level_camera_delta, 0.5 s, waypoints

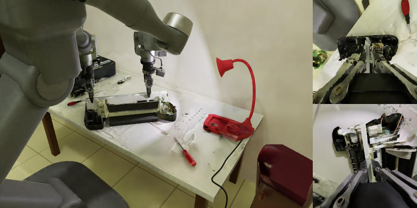R -37 622 1105, 0 100 2, 14 2 -99, 16. L -314 626 1057, 0 100 -2, -13 2 99, 16. Camera 716, 0 52 85, 100 0 0

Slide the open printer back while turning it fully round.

R500505465498534507498 L500500570502532500499
